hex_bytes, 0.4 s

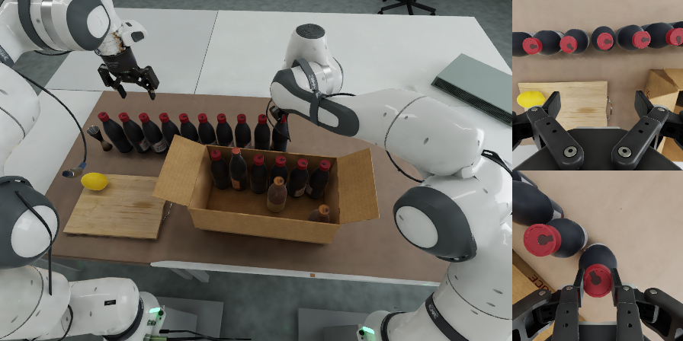R 84 676 636, -12 98 13, 77 1 64, 31. L -360 538 591, -1 100 -1, 100 0 -9, 88. Camera 871, -1 85 52, 100 1 0

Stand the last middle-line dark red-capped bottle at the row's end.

8048007FB800800800FFF800800800800800800000
